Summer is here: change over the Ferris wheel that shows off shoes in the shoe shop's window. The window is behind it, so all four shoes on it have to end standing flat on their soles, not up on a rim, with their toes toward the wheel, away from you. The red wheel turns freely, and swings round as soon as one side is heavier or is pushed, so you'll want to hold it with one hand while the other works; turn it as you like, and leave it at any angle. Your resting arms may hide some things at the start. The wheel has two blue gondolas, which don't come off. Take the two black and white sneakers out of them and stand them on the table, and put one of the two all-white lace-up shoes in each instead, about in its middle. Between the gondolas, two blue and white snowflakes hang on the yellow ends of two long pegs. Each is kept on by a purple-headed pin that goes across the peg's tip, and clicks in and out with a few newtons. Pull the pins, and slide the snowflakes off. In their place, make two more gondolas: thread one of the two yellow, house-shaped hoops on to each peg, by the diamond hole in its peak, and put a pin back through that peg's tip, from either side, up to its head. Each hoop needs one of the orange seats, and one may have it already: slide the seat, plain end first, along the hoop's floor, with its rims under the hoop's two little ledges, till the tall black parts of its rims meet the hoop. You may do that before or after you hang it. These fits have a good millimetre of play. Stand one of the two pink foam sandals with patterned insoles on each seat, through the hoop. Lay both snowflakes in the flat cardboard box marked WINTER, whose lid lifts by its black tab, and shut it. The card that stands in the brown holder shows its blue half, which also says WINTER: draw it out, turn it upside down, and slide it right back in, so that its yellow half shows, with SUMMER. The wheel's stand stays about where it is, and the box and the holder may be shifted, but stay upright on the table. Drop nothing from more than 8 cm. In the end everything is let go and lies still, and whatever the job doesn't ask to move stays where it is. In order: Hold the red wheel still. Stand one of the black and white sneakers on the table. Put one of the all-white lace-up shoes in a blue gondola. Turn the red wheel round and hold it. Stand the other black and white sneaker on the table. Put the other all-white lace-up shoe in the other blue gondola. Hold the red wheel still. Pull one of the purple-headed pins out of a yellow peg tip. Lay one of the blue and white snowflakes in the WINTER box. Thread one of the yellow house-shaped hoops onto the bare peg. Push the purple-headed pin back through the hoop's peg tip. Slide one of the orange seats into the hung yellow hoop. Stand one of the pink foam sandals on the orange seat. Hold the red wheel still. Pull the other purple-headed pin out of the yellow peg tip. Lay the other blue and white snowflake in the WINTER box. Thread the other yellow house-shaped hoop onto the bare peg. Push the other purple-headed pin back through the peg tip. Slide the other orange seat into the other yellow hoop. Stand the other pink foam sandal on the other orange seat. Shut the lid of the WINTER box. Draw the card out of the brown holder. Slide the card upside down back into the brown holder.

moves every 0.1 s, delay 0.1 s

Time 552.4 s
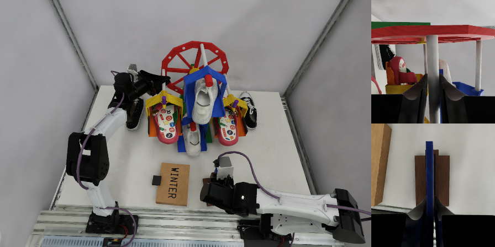C556 R536707315492573568599499512006 L484654413570500571501400498014

R500500500500501501495 L510545499492505508490
R500500500500500501495 L510545498492505508490
L510545498492505508490
L510545498492505508490
L510545499492505508490
L510545499492505508490
L510545499492505508490
L510545499492505508490
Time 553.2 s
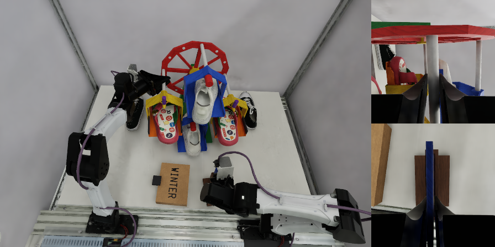C556 R536707315492573568599499512006 L484654413570500571501400498014

L510545499492505508490
L510545499492505508490
R497500500500503500495 L510545499492505508540
R496500500500506500495 L510545498492505508540
R494499500500509500495 L509545499492505508540
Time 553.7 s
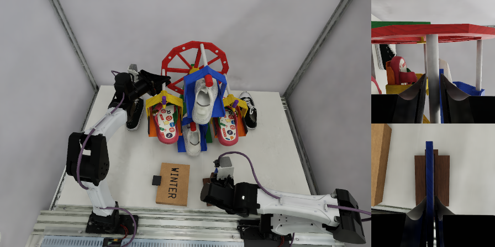C556 R536707315492573568599500512006 L489654411573500568503400497051

R493499500500511500495 L495542506492501507510
R492498500501512500495 L485538512492497505507
R493499499501512500495 L485530511493497503500
R494500499500512500494 L482521506494497502500
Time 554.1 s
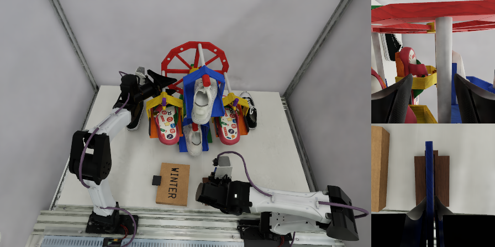C556 R534707316500573568600499502006 L490662411575507566508400501060

R494499499500512501494 L481509499497498500500
R494496499500512500495 L473499493
R494493498500511500495 L466490489
R496478498500508500495 L460481485503500499500
